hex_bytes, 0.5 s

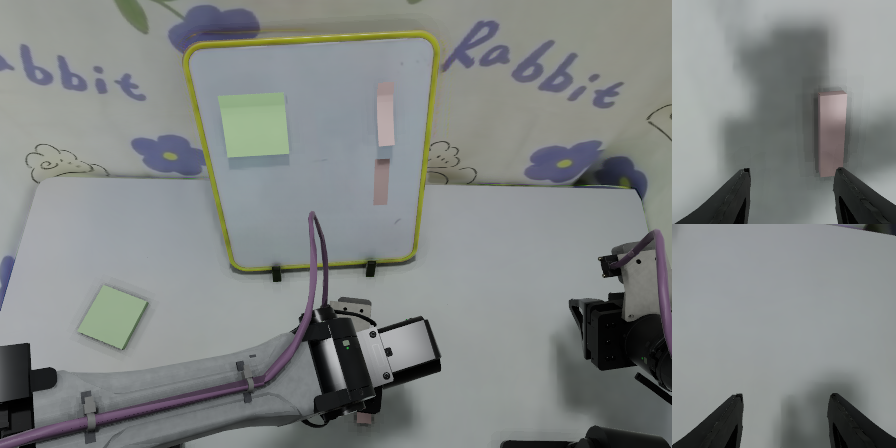R 319 579 133, -6 81 58, 99 -3 13, 43. L 5 656 50, 4 100 3, 99 -3 -12, 43. Camera 728, 0 92 38, 100 0 0

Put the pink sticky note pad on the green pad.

8067FB8038098037FF82F7D294282D8027D07C8875
